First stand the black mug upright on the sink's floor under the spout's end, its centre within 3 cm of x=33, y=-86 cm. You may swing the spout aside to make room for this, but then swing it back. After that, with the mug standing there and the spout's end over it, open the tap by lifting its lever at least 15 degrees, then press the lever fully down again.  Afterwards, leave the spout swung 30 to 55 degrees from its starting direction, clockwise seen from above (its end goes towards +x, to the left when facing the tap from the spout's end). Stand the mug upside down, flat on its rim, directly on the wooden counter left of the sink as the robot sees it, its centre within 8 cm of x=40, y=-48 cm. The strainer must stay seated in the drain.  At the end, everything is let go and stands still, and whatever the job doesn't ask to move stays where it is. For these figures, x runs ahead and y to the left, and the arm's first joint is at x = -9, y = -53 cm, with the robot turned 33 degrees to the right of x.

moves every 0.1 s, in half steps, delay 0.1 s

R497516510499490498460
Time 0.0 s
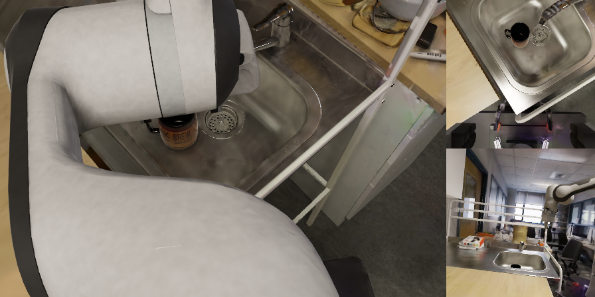C563 R488629328499600500598501518078e508559212

R495530516496480495460
R491552532497472492476
R491558537496466491500
R491560537496464491510
R491560537496464491500
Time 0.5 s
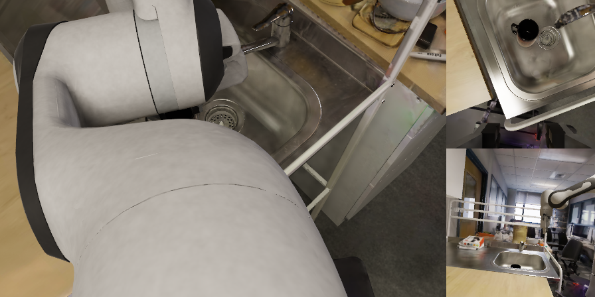C563 R487640334505600497591496541038e507555222

R491558537496462491500
R491560537496462491500
R492558539496464491500
R492558539496464491500
R491560537496464491500
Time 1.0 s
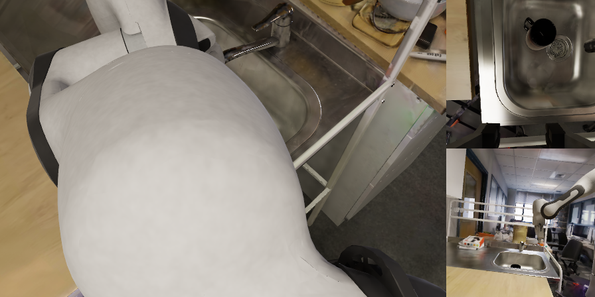C563 R484655343515599496571492570038e504551241

R489560538496462491500
R489560538496462491500
R489558538496464491500
R489558538496464491500
R489560538496464491500
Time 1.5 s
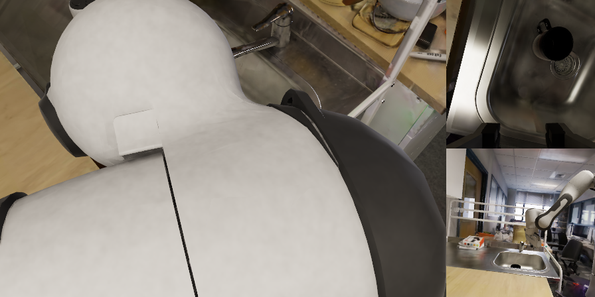C563 R482671352524597498542491590038e498553260

R490560540496464491500
R490560540496462491500
R489560538496462491500
R488560537497464490500
R489560538497464490500
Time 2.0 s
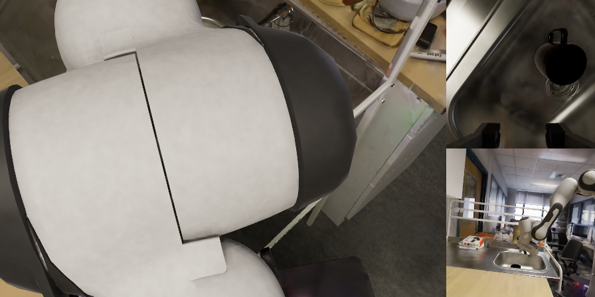C563 R479687361532595504508494599038e493558278

R490560540497462492500
R497536525498478497500
R496532521499482496500
R493528520498478494500
R491540524498478494500
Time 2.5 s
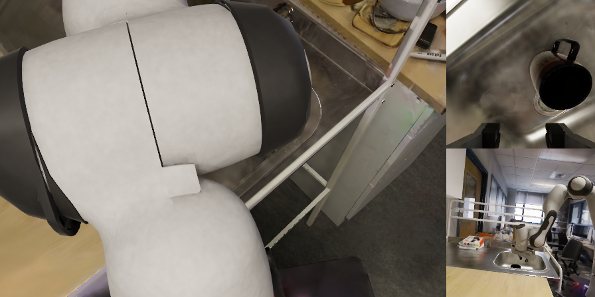C563 R477698368536593510482497598038e489564289

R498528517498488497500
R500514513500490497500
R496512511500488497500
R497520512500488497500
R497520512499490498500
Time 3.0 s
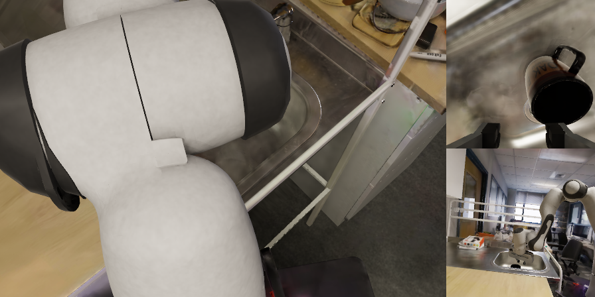C563 R476704372538592513469499595038e487569295

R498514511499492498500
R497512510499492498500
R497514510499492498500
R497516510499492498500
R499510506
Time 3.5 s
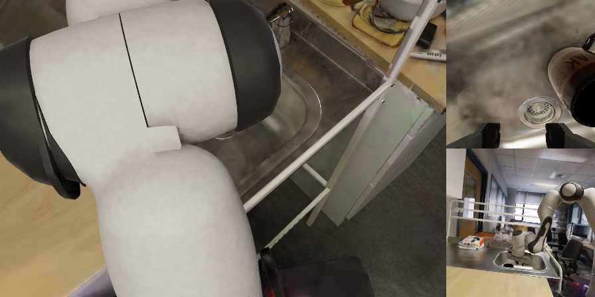C563 R475707374538591515462501593038e486571298

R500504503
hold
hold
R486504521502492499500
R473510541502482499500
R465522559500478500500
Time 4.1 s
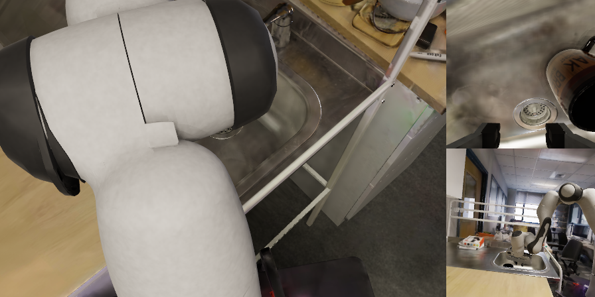C563 R473708377538591517457501590038e485573300

R466528561498478501500
R482518539500488500500
R503530523500496500500
R515542513500498500500
R512540516
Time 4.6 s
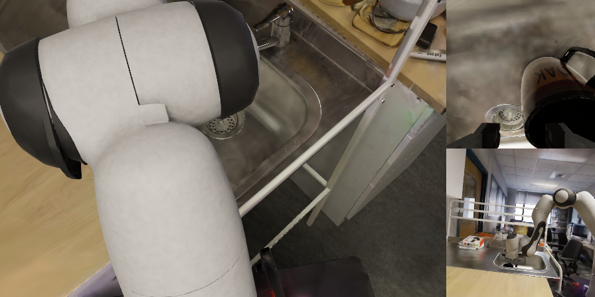C563 R469714387536591521446501584038e483581306

R507528512
R503516508
R502512503500500500462
R502510503500500500462
R498500501500498500478
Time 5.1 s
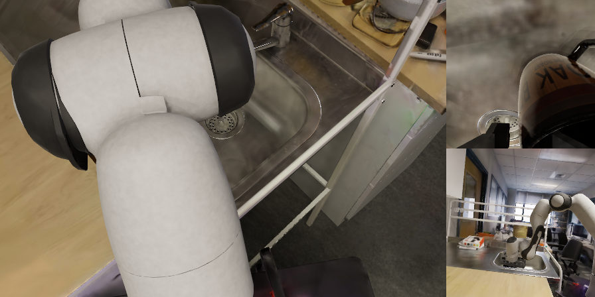C563 R471721389535591522446501584016e483586310

R500498500500500500490
R500498500500500500490
R500498500500500500490
R500466500
R500436500
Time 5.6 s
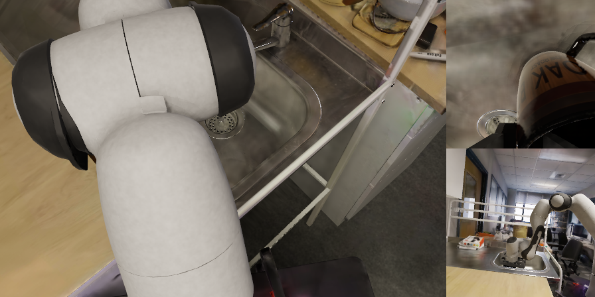C563 R471720389535591522445501584009e483585310

R500444500
R500480497
R500514497
R500506503
R499494506
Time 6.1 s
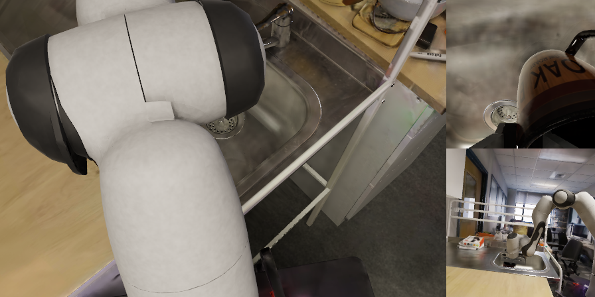C563 R471713388535591522445501584009e484581307

hold
R501504494
hold
hold
hold
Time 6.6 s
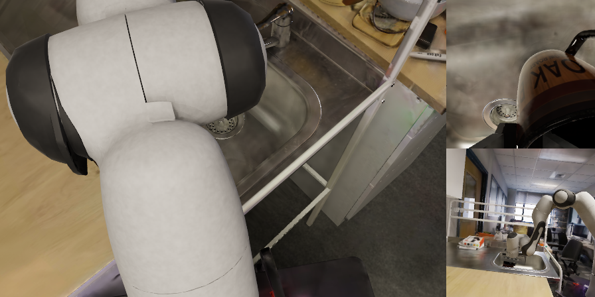C563 R471713389535591522445501584009e485580306

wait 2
R521502481500510500491
R539504463500518500491
R554504449500522500491
R552500450501522502491
R551502451501520502491
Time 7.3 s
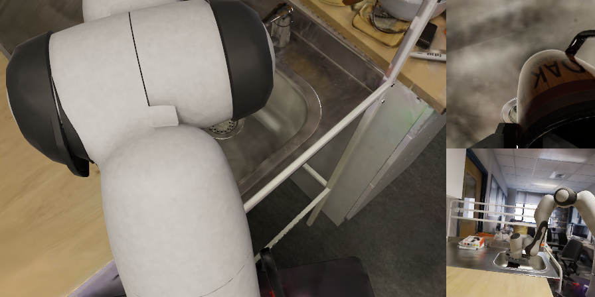C563 R479714381538591517457501590009e486578305

R549506452501520502491
R543506457501518502491
R533506467500514500491
R525502473500512500491
R515502486500506500491
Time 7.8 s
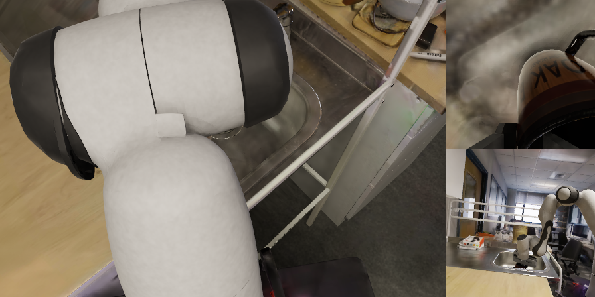C563 R490715371540591511472501596009e489575302

R510508490500504500491
R506514495
R510520493501504502491
R506516495
R506512495
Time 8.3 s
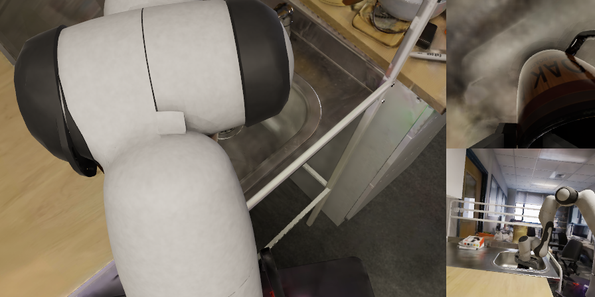C563 R492718368540591509476501597009e489576303

R505512496502502499491
R506514495
R503512498
R503504500
hold
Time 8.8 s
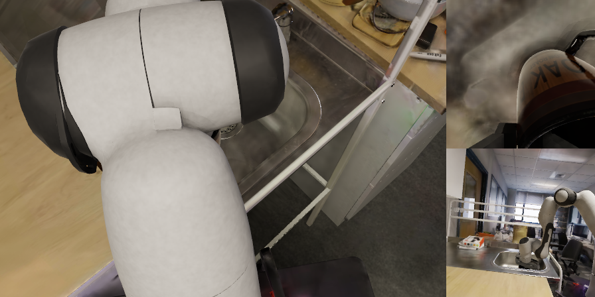C563 R493721367541591509477501597009e488577304

hold
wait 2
R500502500500502500529
R500502500500502500529
R490480497498500501526
R481460495498498501500
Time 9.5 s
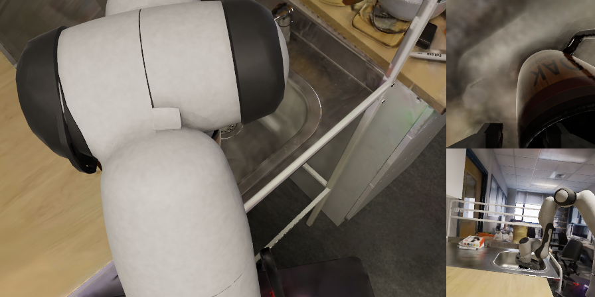C563 R493720367541591509477500597036e488576303

R474420489497492502500
R473400485497488502500
R479390483496486505500
R481390485495484504500
R482392486494482505500
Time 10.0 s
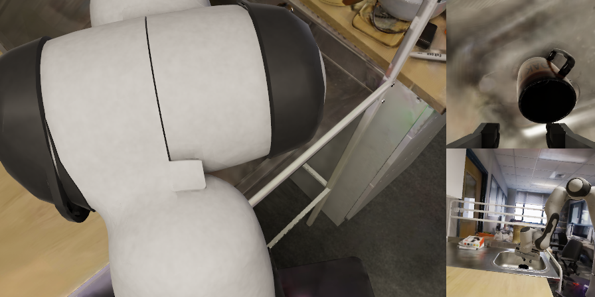C563 R487698366537592512467500594039e492563288

R482390486495482504500
R493400500496484505513
R505412514496484505513
R528432547494482505509
R541442564494482505500
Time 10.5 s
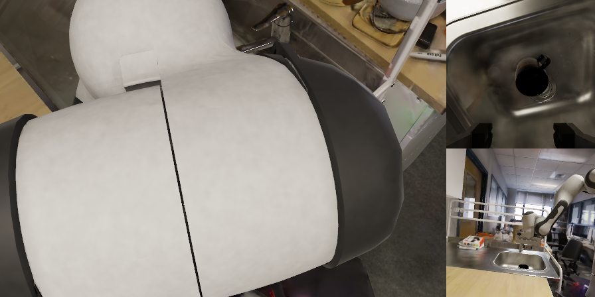C563 R485672368531594516452501588051e497555269

R545464569495486504500
R540482560495488504500
R536494553495488504500
R522494536498494504500
R527502535500494503500
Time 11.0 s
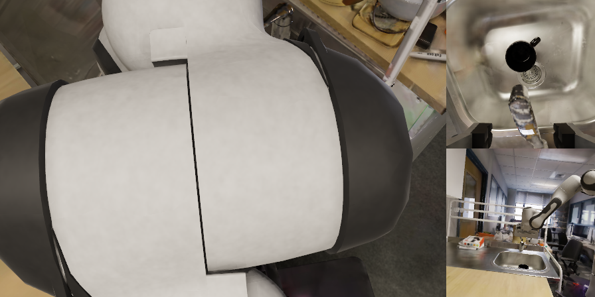C563 R496664383526595517442502581051e499556274

R530510540497490502500
R546512560498488504500
R533508543498492504500
R524510535498492504500
R529510538497490502500
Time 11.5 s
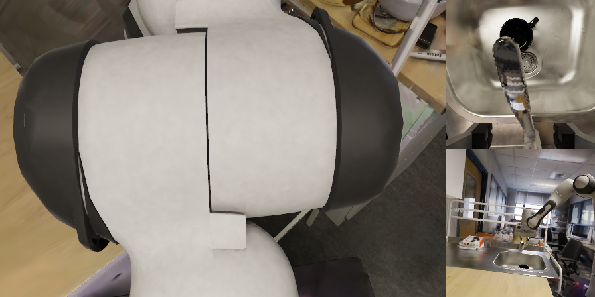C563 R504665394523596518435501576051e500559282

R545514556498490504500
R534514542498494504500
R517510529500494503500
R515504526498494501500
R522508529498494501500
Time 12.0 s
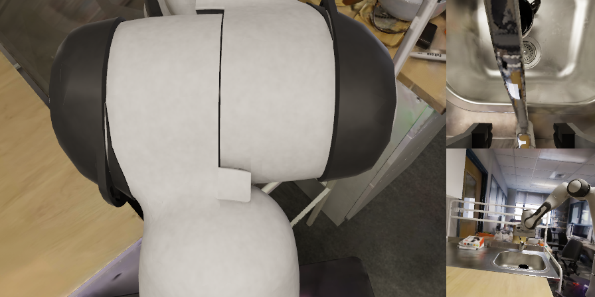C563 R511668403520596518430501571051e502563289

R520510523497496502500
R509506516498496504500
R507502512
R510504513
R508506511498498501500
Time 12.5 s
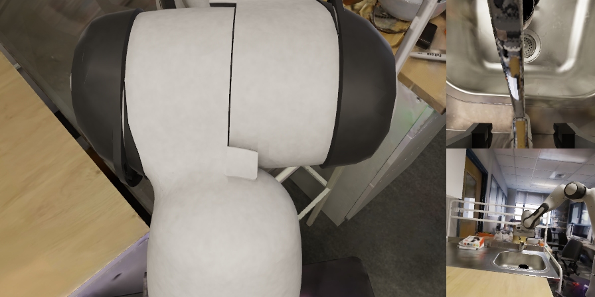C563 R516669409518597519428500569051e504566293

R507506510
R508504511498496501500
R506502508
R501502504
hold
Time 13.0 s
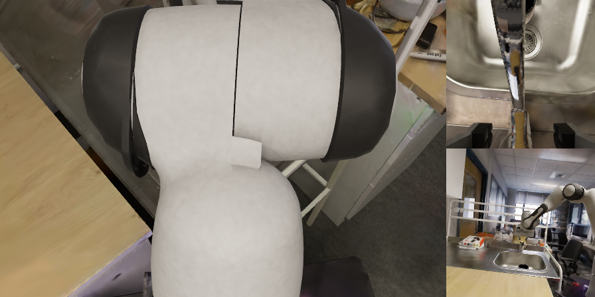C563 R518669411518597519426501567051e505568295

hold
hold
hold
hold
hold
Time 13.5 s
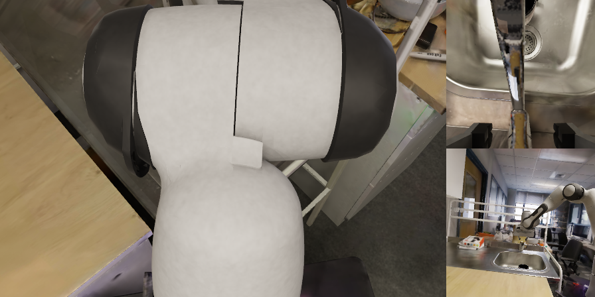C563 R517670411517597518426501567051e505568296

hold
R507520502500500500482
R511542504500500500482
R513550507500500500490
R512542509502500499506
R506518505502500499495
R504510502502500499495
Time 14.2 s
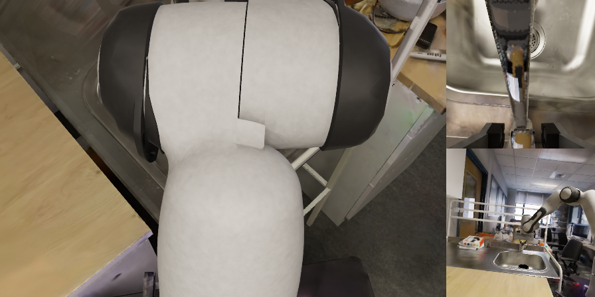C563 R520679412517597518426501567028e506571300

R503504500
R503504500
R503502500500500500496
hold
R500498500498500501495
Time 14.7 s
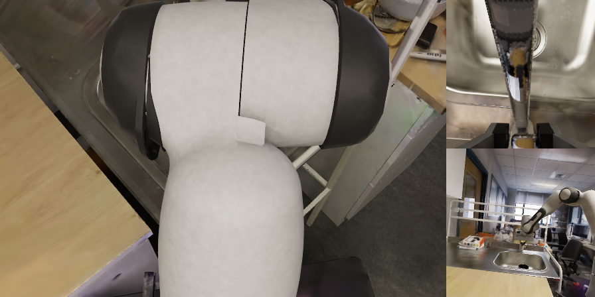C563 R520680412517597518426501567021e506572301

hold
R502496499495500504500
R503492500494500505500
R504484502487500512494
R504480502482500516494
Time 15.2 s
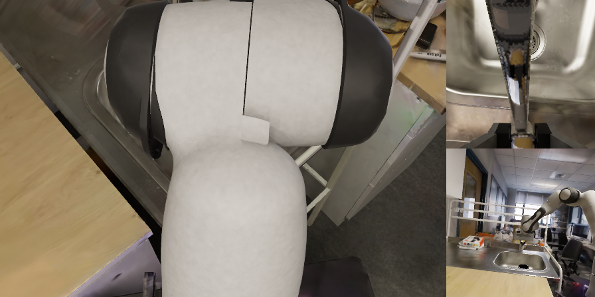C563 R520679412514598514426501567019e507573301

R505476504477500520493
R506476505477500520490
R508476507476500521490
R510476507477500523490
R506484505485500514490
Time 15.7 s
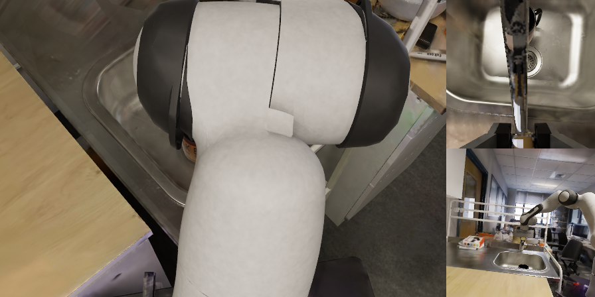C563 R521674413497600496426501567019e512576304

R504492502495500504490
hold
hold
hold
hold
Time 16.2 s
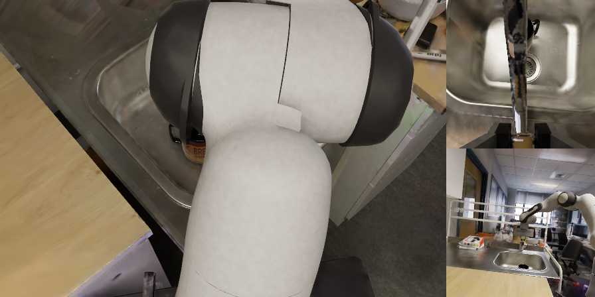C563 R522672414493599492426500567019e513578305

R498512494510500490490
R496522491521500479490
R496520491518500484490
R496522491513500488490
R499512496513500488490
R499514496516500485490
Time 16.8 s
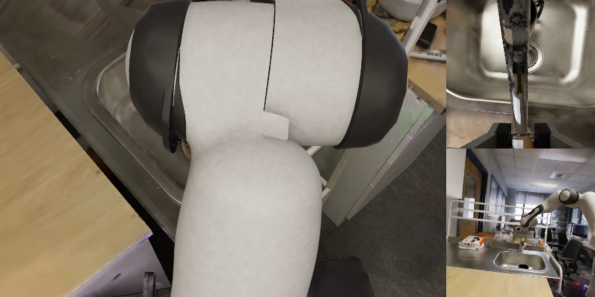C563 R521676413505600504426501567019e510574302

R498518494513500488490
R499516496512502489490
R500508497511502492490
R500510497508502494490
R500508497506500495490
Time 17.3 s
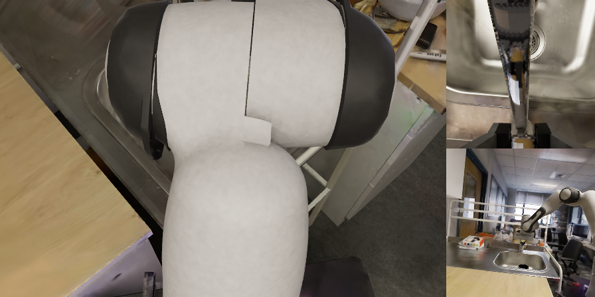C563 R520679412515598516426501567019e507572301

R500508497505500494490
R500508497505500494490
R500506497
R500504497
hold
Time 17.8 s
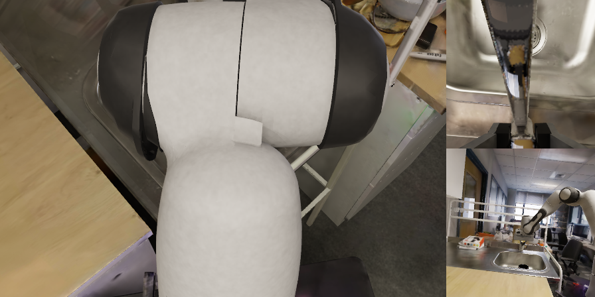C563 R520680412519596520426501567019e506572301

hold
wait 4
R500502497498500501519
R500502497498500501519
R500502500498502501517
R498496507
